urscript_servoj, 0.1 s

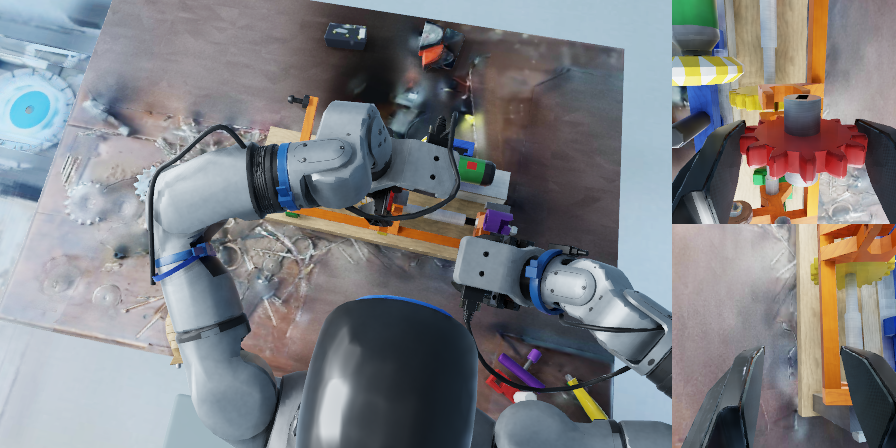R joints -76 -96 63 -47 64 29 29, 209 -74 140, 23 61 -76, 96 -4 26, 43. L joints -111 49 -72 -10 -39 72 -71, 266 26 177, 5 -30 -95, -100 3 -6, 60. Camera -1 41 859, 31 6 -95, 19 -98 0
servoj([-1.3241, -1.6824, 1.0933, -0.8273, 1.1145, 0.5026, 0.5081]) # right
rq_move(121) # right
servoj([-1.9417, 0.8621, -1.2542, -0.1703, -0.6854, 1.2635, -1.2364]) # left
rq_move(66) # left

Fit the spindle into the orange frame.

rq_move(122) # right
servoj([-1.9279, 0.8588, -1.2513, -0.1729, -0.6832, 1.2579, -1.2223]) # left
rq_move(110) # left
